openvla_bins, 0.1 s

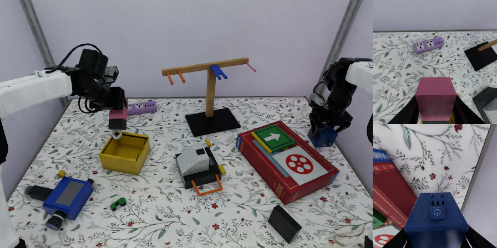R 466 33 812, 1 78 63, 100 -5 4, 59. L -232 -65 813, 22 19 96, 98 -3 -22, 50. Camera 647, -1 -76 -65

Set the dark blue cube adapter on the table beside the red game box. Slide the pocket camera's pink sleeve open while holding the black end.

128 132 131 128 128 128 121 135 128 125 133 132 128 96
